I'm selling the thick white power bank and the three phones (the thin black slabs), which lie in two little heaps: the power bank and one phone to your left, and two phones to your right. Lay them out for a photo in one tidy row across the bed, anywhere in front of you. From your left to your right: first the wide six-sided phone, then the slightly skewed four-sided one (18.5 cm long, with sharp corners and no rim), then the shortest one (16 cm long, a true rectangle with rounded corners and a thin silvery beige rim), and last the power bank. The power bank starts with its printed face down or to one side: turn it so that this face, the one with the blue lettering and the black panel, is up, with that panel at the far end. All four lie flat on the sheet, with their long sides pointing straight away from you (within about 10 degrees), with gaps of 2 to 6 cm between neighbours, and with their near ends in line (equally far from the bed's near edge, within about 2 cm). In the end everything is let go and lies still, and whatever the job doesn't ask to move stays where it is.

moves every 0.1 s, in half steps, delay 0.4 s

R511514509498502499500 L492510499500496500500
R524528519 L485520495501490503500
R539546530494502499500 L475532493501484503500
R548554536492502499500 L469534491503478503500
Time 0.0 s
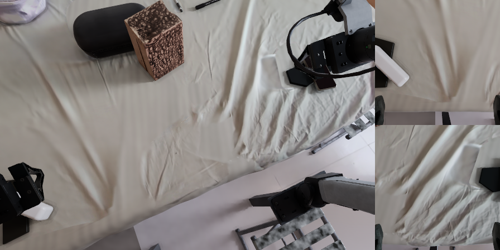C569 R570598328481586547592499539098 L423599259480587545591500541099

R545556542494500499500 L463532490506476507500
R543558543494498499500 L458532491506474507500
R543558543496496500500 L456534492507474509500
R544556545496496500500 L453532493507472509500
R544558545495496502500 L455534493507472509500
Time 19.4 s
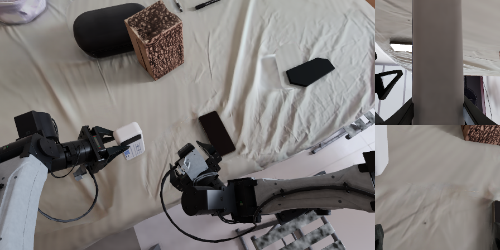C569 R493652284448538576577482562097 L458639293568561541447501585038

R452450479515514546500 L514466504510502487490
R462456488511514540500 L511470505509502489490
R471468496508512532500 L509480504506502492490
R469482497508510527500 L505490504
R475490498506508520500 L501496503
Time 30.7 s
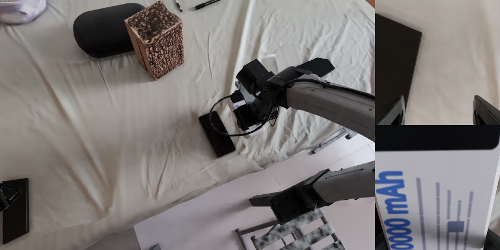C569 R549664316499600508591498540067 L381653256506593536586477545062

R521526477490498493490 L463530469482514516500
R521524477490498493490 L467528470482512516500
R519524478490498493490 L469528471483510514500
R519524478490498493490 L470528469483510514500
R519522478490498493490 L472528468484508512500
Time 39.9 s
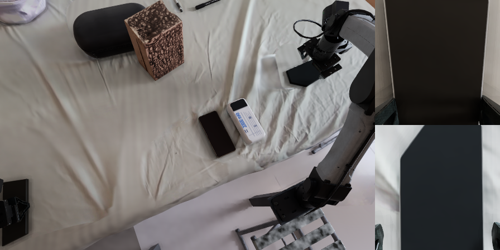C569 R617671374525596513550499413097 L372673248499597523596495528072

R497524492 L488436503504500511490
R497522492 L485440504504500511490
R497520492 L487446505503500512490
R497518492 L487450505505500513490
R497518492 L485450504505500513490
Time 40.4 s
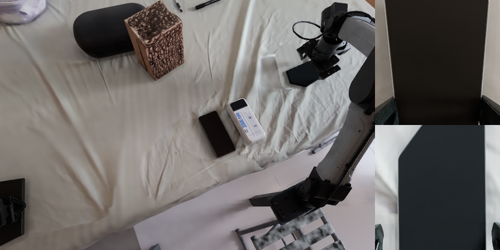C569 R617672375525596513550499413097 L372669248499597523596495528072

R497516492 L486452503505500513490
R497514492 L487454505504500511490
R498510495 L488460503504500511490
R499504497 L490472502503500508490
L496490500
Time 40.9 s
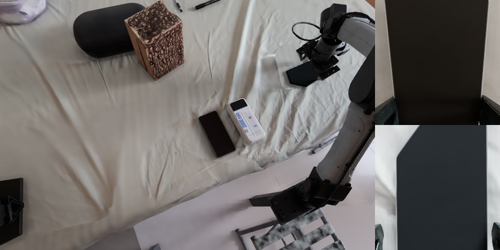C569 R617673374525596512550498413097 L371667248498597524596495528072

L497500501
L499504502
L500504500
L500504500
L498504499
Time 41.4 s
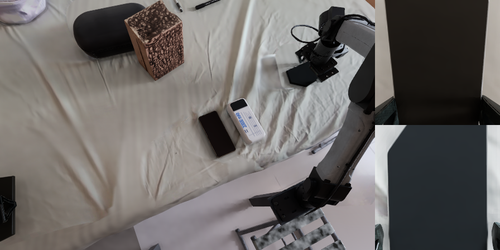C569 R617674373525596512550498413097 L370662249493596526596499528072

L500504500
L500504500
hold
L500504500
L500504500
R498500499500500500460 L519504506
R500502500500502500460 L537504514499498497490
R498502499502500501460 L564504524
R498502499502500501460 L581498529
R498502499502500501460 L582492532501492503490
L575488533502490505490
R499482497 L571492531502488505490
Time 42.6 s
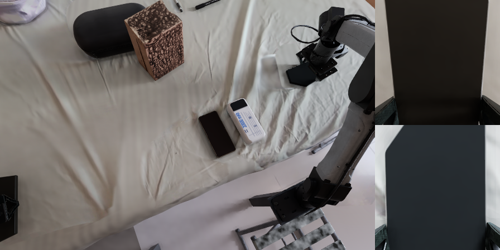C569 R617675373525596512550498413085 L374664250495597525596498527072

R499462497 L572498529503488503490
R491436496 L573500528501488503490
R484412491500496500490 L573500528501488503490
R468408488503492499490 L572498529501486503490
R458404491509488500490 L572500529503486503490
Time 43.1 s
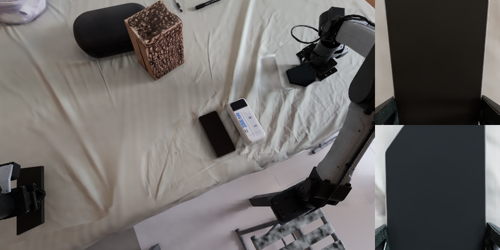C569 R617675373525596512550498413085 L392662258495597524597498526072

R447416492513484499490 L573500528503486503490
R439438484512482498490 L571502527501486503490
R440456478507482499490 L570502529501484503490
R442462483509480500490 L570502529503484503490
R443458490512480498490 L571504527503484503490
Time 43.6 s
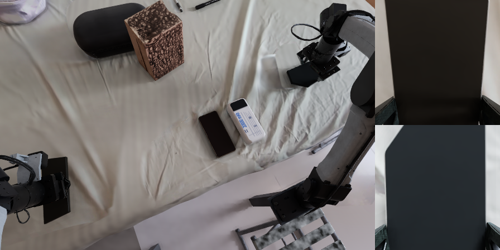C569 R612667369524597510553495415085 L409662265495597524596498527072

R442454492515480500490 L570502524501484503490
R441452496515480500490 L567502527501484503490
R441454494515480500490 L567502527503484503490
R441456494515482500490 L569504526503484503490
R441460490514482502490 L569502526503482503490
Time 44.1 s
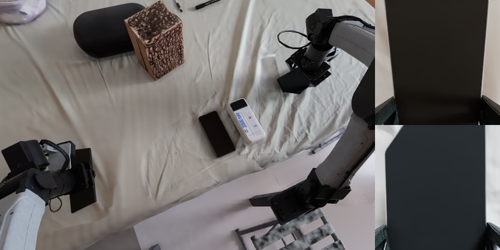C569 R600666360523597509563493423085 L428661272495597523596499528072

R441460490514482502490 L568502525503482503490
R440460491514482502490 L565502526502482505490
R440460491514482502490 L563502530502482505490
R440460491513482501490 L563502536502482505490
R439462489513482501490 L562504538500482504490
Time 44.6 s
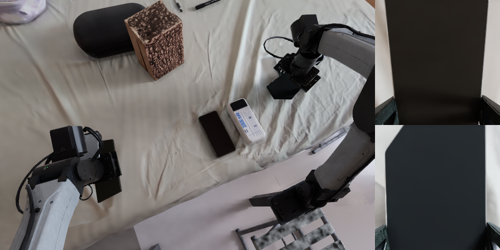C569 R589665354521597512571494430085 L443661278495597523596498529072

R439462489513484501490 L562506533500482504490
R441464485512484503490 L563506532498482504490
R441464485512486503490 L563506530498484504490
R443464486512486503490 L563506532500484504490
R440466487512486503490 L563508530499484506490
